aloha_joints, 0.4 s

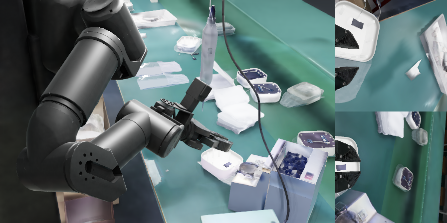R joints 62 -33 -7 -155 -38 25 -34, 290 -266 102, 83 -4 -56, -5 -100 0, 18. L joints 6 68 -4 -86 94 20 38, 453 663 39, 55 47 -70, 64 -76 -1, 35. Camera -357 -933 754, 48 71 -51, 83 -56 0
[0.112, 1.178, -0.062, -1.494, 1.646, 0.358, 0.655, 0.33, 1.086, -0.575, -0.129, -2.705, -0.668, 0.429, -0.586, 0.17]

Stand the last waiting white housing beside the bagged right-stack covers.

[0.107, 1.174, -0.066, -1.490, 1.643, 0.354, 0.650, 0.00, 1.086, -0.575, -0.129, -2.705, -0.668, 0.429, -0.586, 0.17]
